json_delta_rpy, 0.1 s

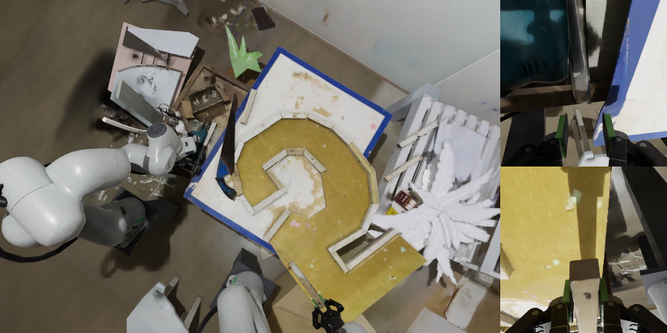R 134 -568 169, 20 43 -88, -92 39 -2, 28. L 308 192 100, -21 -25 -95, 13 -96 23, 42. Camera 377 -93 1359, 7 4 -100, 53 -85 0

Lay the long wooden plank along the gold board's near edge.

{"right": {"position": {"x": -1.5, "y": -1.7, "z": -13.7}, "rotation": {"roll": 0.0, "pitch": -0.2, "yaw": -0.2}, "grip": 0.00}, "left": {"position": {"x": 0.2, "y": 0.4, "z": -2.3}, "rotation": {"roll": 0.2, "pitch": -0.1, "yaw": 0.0}, "grip": 0.48}}
